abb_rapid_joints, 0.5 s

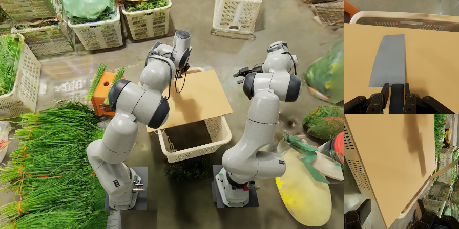R joints -7 47 -28 -89 67 88 128, 620 -407 130, 8 82 -57, 6 57 82, 76. L joints -55 29 31 -98 -14 127 -37, 605 -12 198, 10 2 -99, 28 -96 1, 29. Camera -197 45 1205, 46 -1 -89, -2 -100 0
T_ROB_R: MoveAbsJ [-6.6,46.8,-27.6,-88.5,66.7,88.3,128.2], vmax, fine, tool0;
T_ROB_R: g_MoveTo 75.7;
T_ROB_L: MoveAbsJ [-55.1,29.5,30.6,-97.7,-13.9,126.6,-37.1], vmax, fine, tool0;
T_ROB_L: g_MoveTo 28.7;

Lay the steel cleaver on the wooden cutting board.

T_ROB_L: MoveAbsJ [-57.4,32.9,29.5,-92.1,-13.8,124.0,-41.6], vmax, fine, tool0;
T_ROB_L: g_MoveTo 0.0;
